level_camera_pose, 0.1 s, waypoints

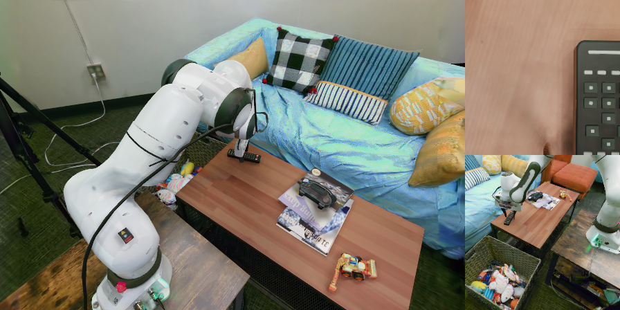R 56 881 815, 0 100 0, 30 0 95, 65. Camera 1382, 0 73 68, 100 0 0
R514720454500600500530500595065

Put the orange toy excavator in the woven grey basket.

R514715454499600500530500595066
